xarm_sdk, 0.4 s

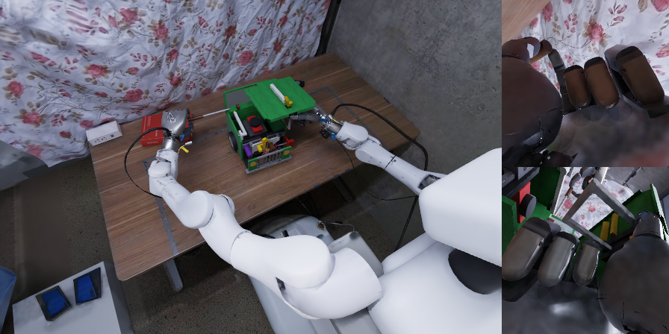R 550 -75 261, 7 100 2, -98 6 17, 63, tips -72 -125 233, -71 -203 233, -25 -142 141, -5 -144 132, 11 -151 128. L 770 256 175, 60 -30 -74, 77 -3 63, 13, tips -66 152 213, -68 177 217, -35 149 126, -22 154 116, -3 163 109. Camera 30 341 963, 46 -23 -86, -45 -89 0
right.set_servo_cartesian([550.2, -75.2, 261.3, 82.9, 80.3, 169.0])
right.set_gripper_position(572)
right.move_thumb(-72.2, -125.4, 233.4)
right.move_index(-71.0, -203.3, 232.7)
right.move_middle(-25.0, -142.1, 141.5)
right.move_ring(-5.2, -143.6, 131.6)
right.move_little(11.1, -150.8, 128.0)
left.set_servo_cartesian([770.1, 255.6, 174.9, 139.5, 12.5, 77.7])
left.set_gripper_position(118)
left.move_thumb(-66.2, 152.3, 213.0)
left.move_index(-67.7, 177.4, 217.3)
left.move_middle(-34.9, 149.4, 125.5)
left.move_ring(-21.6, 153.7, 116.2)
left.move_little(-2.6, 162.6, 108.5)

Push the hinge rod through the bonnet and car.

right.set_servo_cartesian([550.2, -75.2, 261.2, 82.9, 80.3, 169.1])
right.set_gripper_position(188)
right.move_thumb(-72.2, -125.3, 233.4)
right.move_index(-70.9, -203.1, 232.7)
right.move_little(11.0, -151.0, 127.9)
left.set_servo_cartesian([770.4, 244.4, 177.2, 139.3, 12.4, 77.4])
left.set_gripper_position(0)
left.move_thumb(-66.2, 152.2, 213.1)
left.move_index(-67.7, 177.5, 217.3)
